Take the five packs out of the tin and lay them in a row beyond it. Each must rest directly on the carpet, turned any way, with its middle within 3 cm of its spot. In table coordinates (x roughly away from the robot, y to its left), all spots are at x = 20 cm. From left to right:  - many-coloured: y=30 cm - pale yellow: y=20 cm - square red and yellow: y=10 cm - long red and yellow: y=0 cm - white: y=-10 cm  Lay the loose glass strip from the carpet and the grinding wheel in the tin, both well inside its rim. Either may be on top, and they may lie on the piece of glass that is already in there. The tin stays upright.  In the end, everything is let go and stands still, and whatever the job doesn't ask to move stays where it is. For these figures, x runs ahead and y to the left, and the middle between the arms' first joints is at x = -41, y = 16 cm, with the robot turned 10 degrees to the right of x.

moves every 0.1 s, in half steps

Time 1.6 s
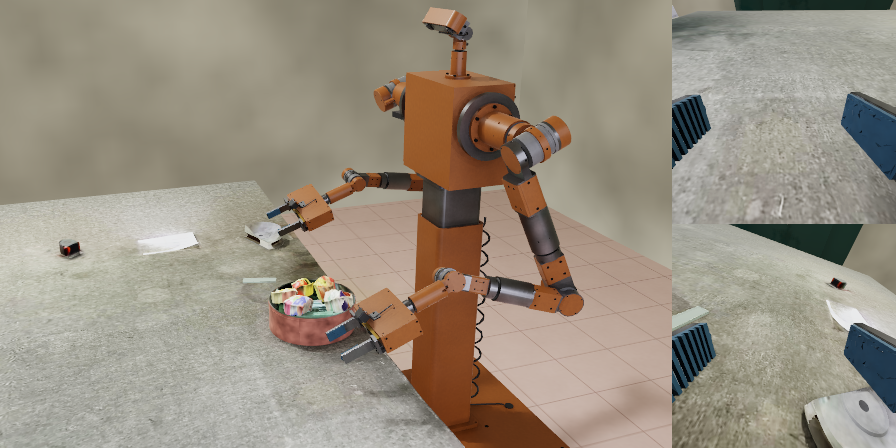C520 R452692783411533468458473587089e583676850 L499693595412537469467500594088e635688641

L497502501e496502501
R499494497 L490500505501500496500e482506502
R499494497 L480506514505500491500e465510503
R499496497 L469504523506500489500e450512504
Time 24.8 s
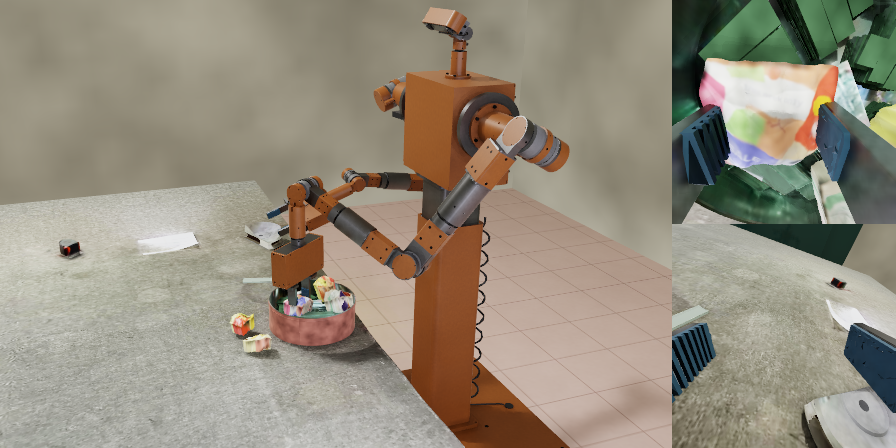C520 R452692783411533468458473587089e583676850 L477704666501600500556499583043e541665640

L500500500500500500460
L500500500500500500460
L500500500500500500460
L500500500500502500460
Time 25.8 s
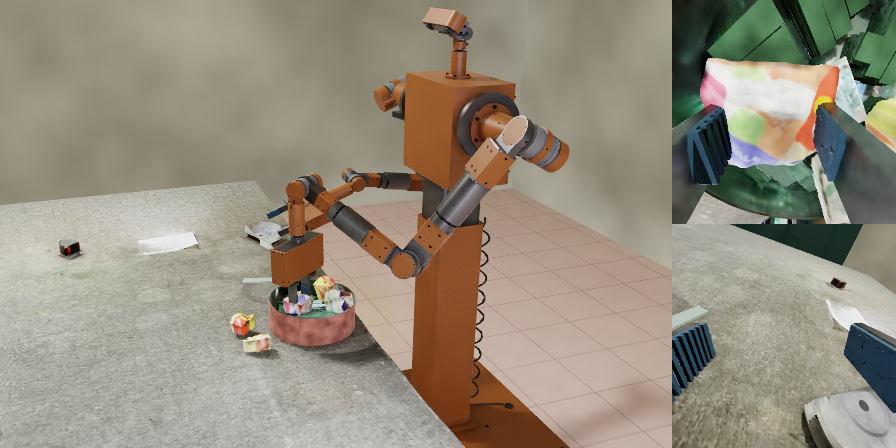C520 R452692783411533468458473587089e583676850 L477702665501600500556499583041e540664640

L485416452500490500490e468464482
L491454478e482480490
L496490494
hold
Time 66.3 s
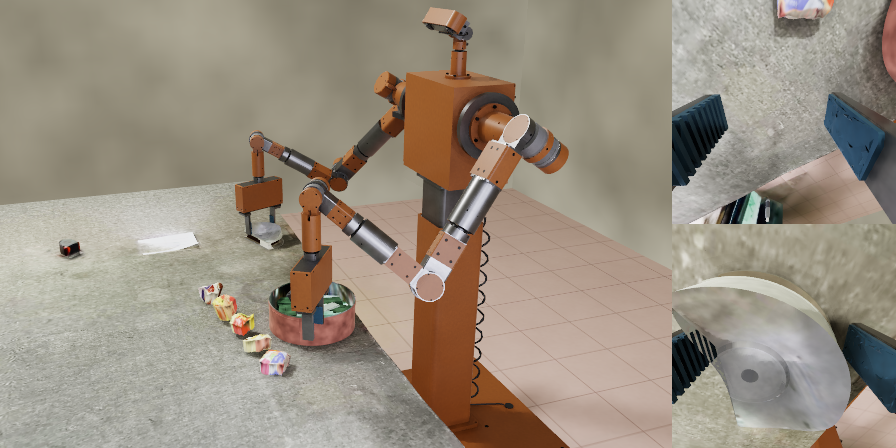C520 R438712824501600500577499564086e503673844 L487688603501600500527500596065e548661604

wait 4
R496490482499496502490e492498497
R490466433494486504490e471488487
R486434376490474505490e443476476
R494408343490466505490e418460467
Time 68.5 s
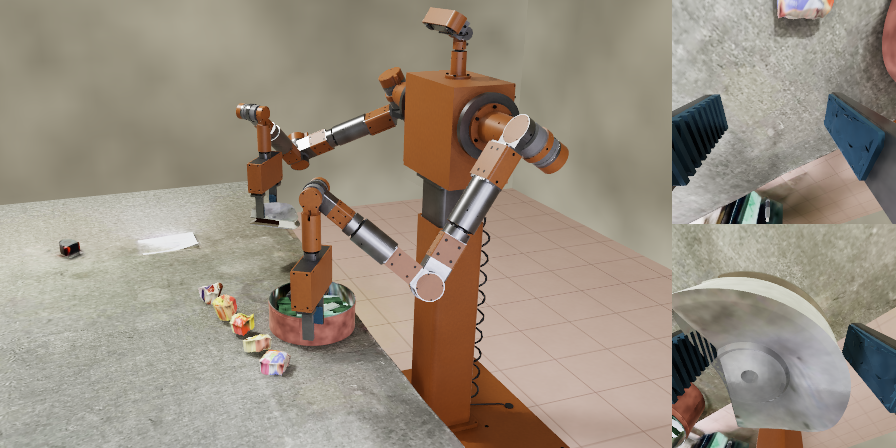C520 R448678770501600499531500595086e471652826 L487688603501600500527500596065e548661604

R474504400489480500490e493508417
R475504372489474500490e494508392
R481506349487470500490e500504373
R491508333489464500490e510500357
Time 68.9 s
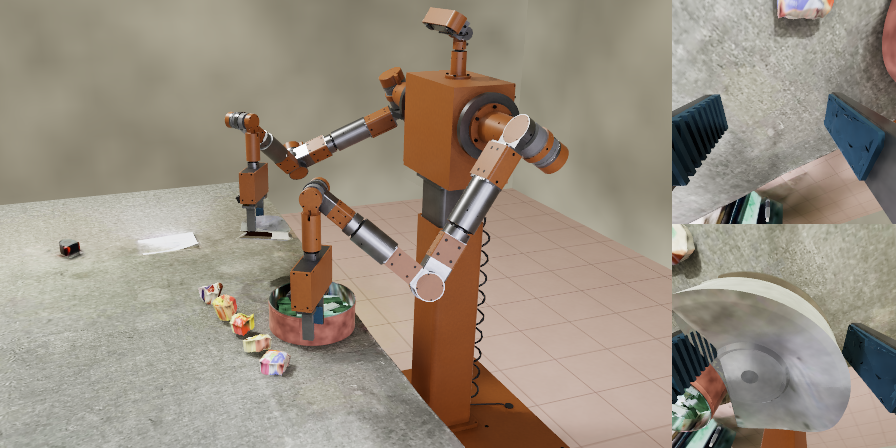C520 R443680743501600492512508599086e471653804 L487688603501600500527500596065e548661604

R505510324493458502490e521494346
R524512320496456501490e533486342
R544514322497452501490e545480344
R560516330501448503490e557476351
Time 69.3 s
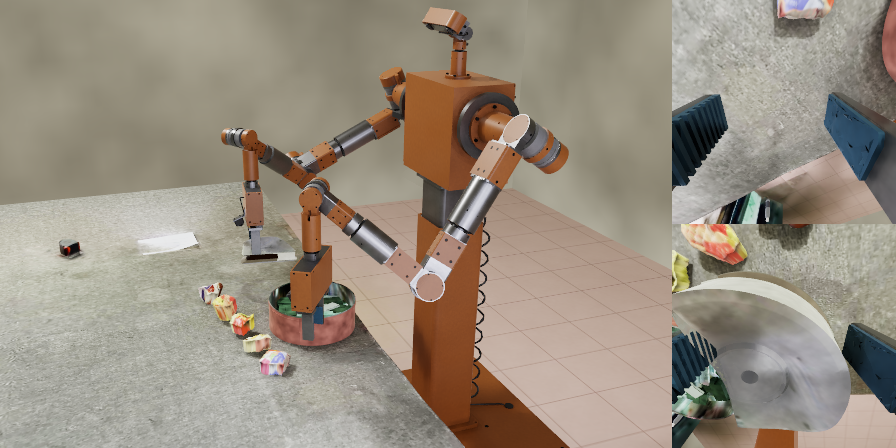C520 R447684707503600490478510597086e478650772 L487688603501600500527500596065e548661604

R577518343506446502490e566470360
R587516361507448505490e573468373
R591514381509450505490e574468393
R587514404509454503490e570468410
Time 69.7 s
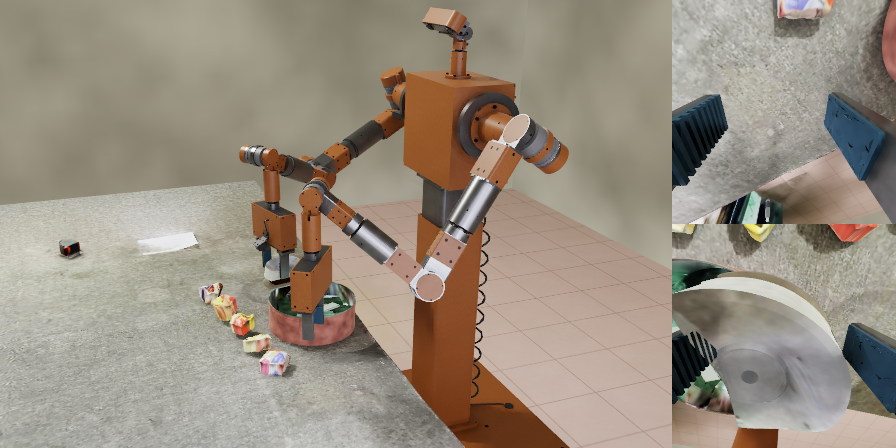C520 R464688680502600497444503583086e492644748 L487688603501600500527500596065e548661604

R577510426508460503490e561474430
R561506447506470502490e546480453
R538504471503482503490e526488473
R517500489502494501490e510496491
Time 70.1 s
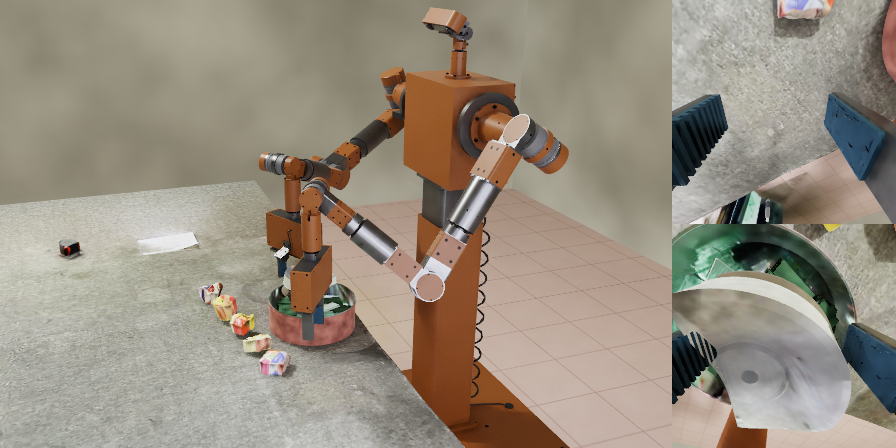C520 R474689670501600501430500571086e501640739 L487688603501600500527500596065e548661604

hold
hold
hold
hold
R498522499e503510503
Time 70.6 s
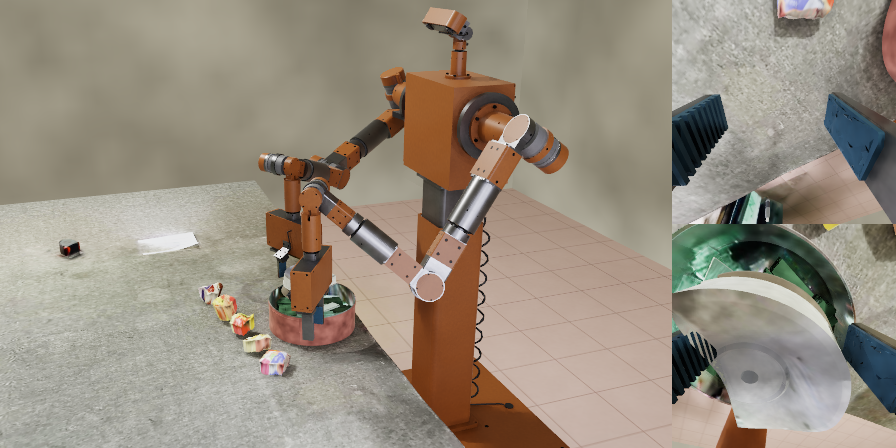C520 R474690670501600501430500571086e501640739 L487688603501600500527500596065e548661604

R498560499e509524510
R501566503e511528510
R503536503e506516506
R501508503
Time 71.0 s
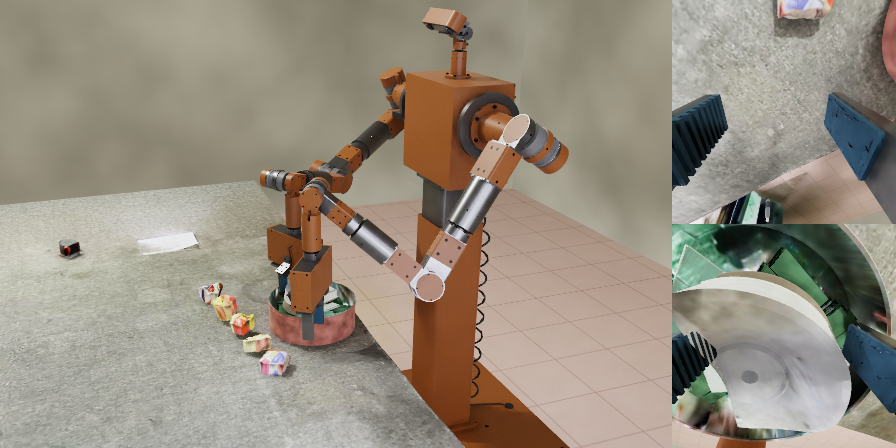C520 R474699670501600501430500571086e502643740 L487688603501600500527500596065e548661604

hold
hold
hold
hold
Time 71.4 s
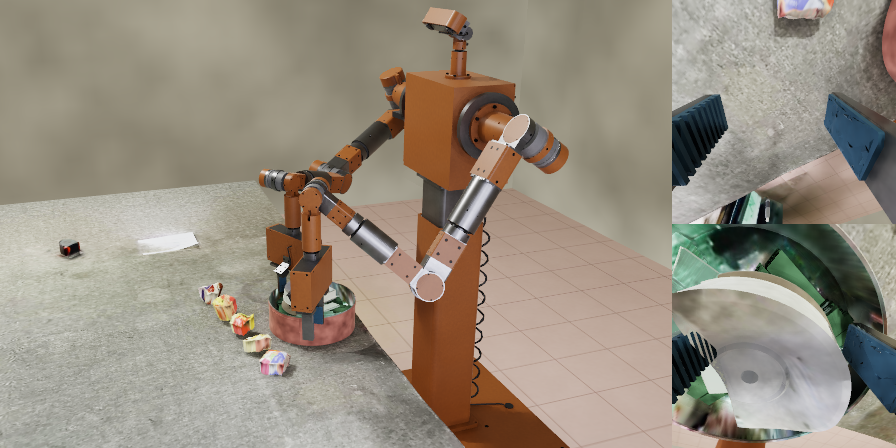C520 R474699671501600501430499571086e502643740 L487688603501600500527500596065e548661604

R500500500500500500514
hold
hold
hold
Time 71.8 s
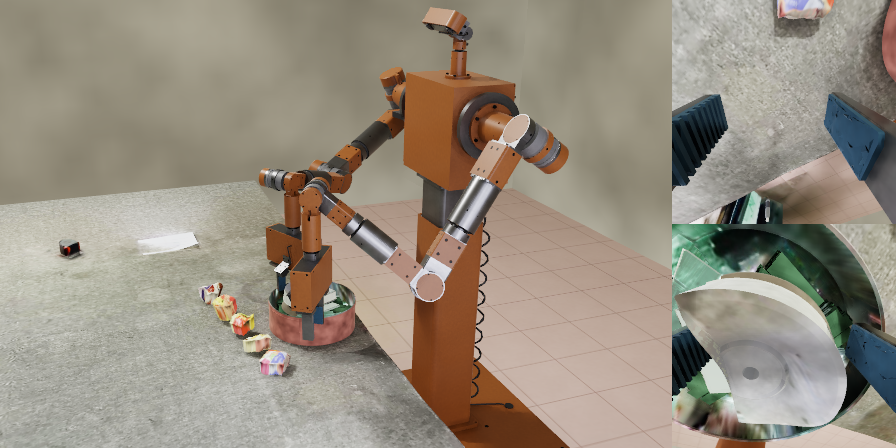C520 R474699671500600501430500571090e502643740 L487688603501600500527500596065e548661604

hold
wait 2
R499498497
R497494497
R496480494
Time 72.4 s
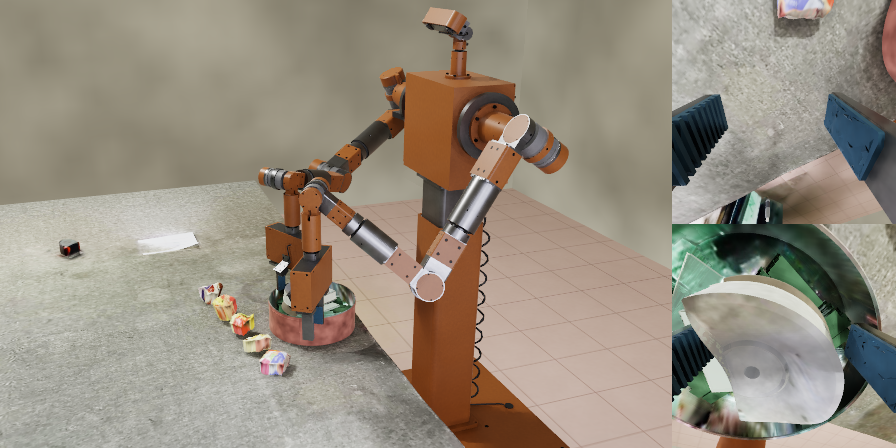C520 R474698670500600501430499571089e502643739 L487688603501600500527500596065e548661604

R494466494
R495458496
R498456499
R500474500
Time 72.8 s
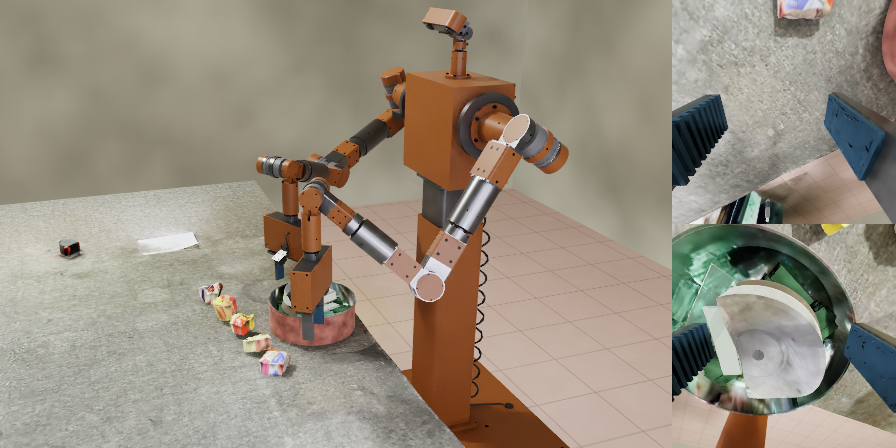C520 R473690670500600501429499571089e500639738 L487688603501600500527500596065e548661604

R501492498
hold
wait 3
R487500512e492508510
R454498547498500499500e471522534
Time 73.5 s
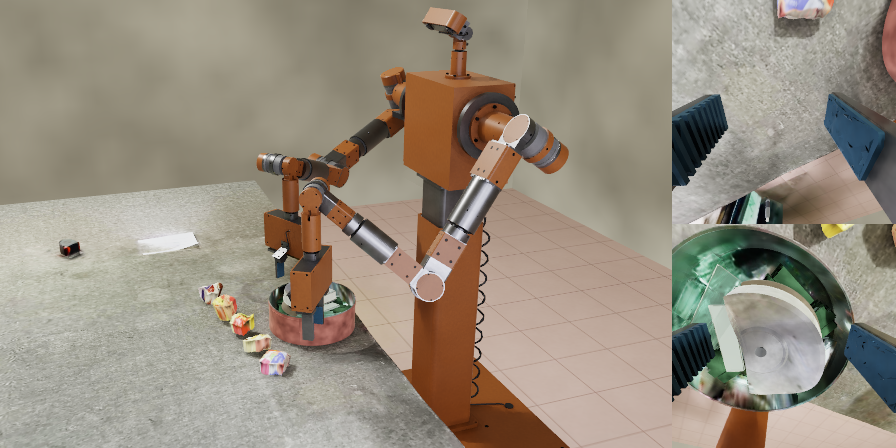C520 R472689671501600500429500570089e498640740 L487688603501600500527500596065e548661604

R415498595497500497500e448540569
R388502643497502497500e433552599
R383502675e432558620
R392500691e439556629
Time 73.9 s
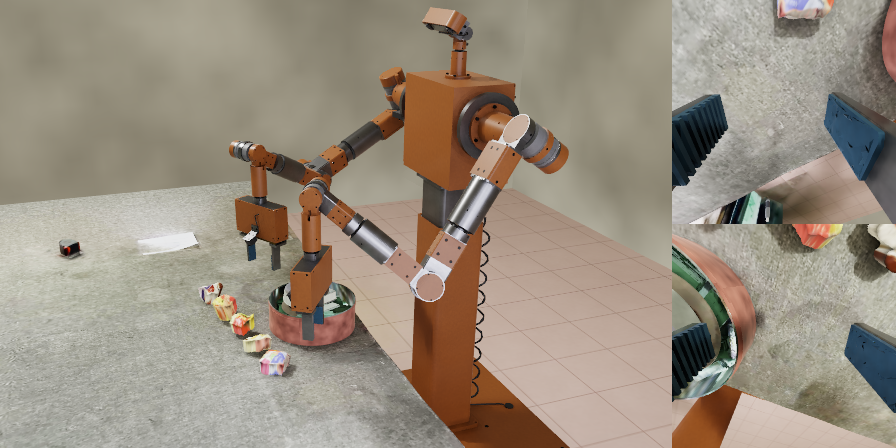C520 R450688701503600499429503570089e487649759 L487688603501600500527500596065e548661604

R416500684503502503500e453548626
R443500656504502506500e469536606
R467500601e484522569
R486500540e494508528
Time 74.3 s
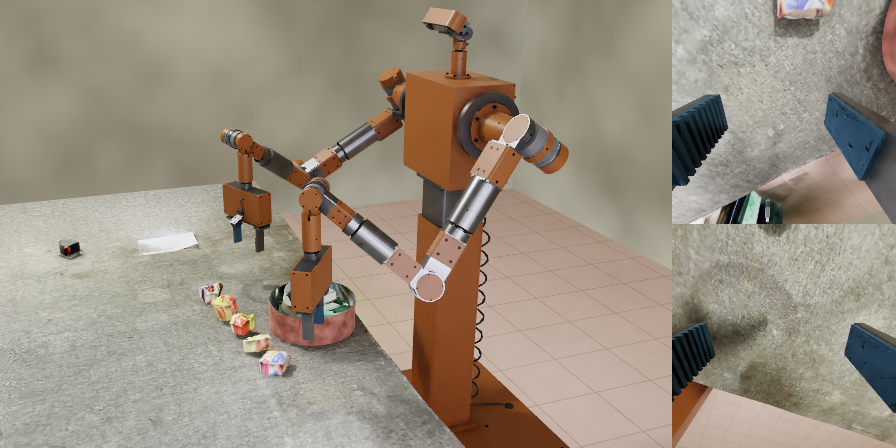C520 R439688729500600501430500571089e480656778 L487688603501600500527500596065e548661604

R497500508
hold
hold
hold
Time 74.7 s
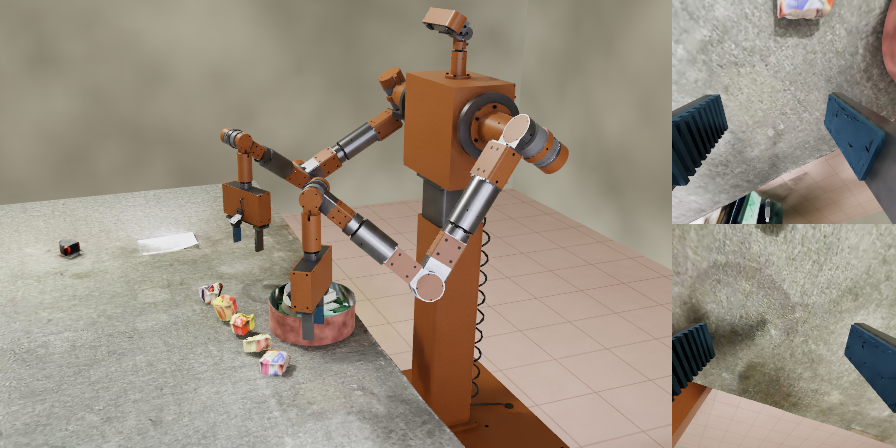C520 R439688729500600501430500571089e480656779 L487688603501600500527500596065e548661604

hold
hold
hold
hold
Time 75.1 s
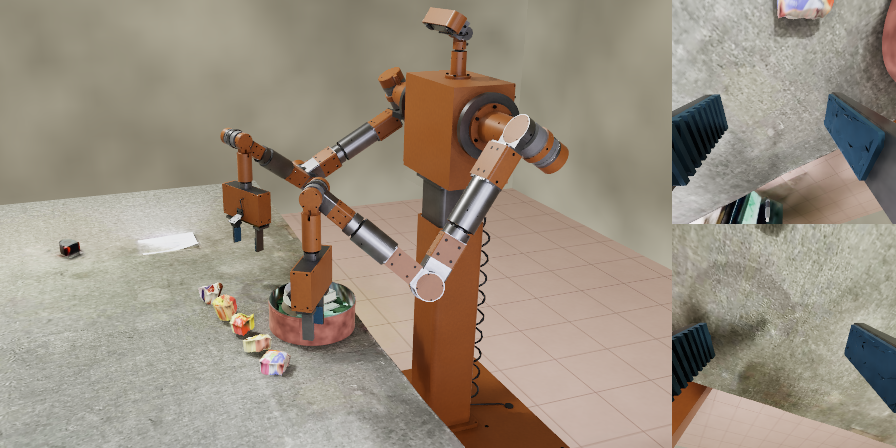C520 R439688729500600501430500571089e480656779 L487688603501600500527500596065e548661604

hold
hold
hold
hold
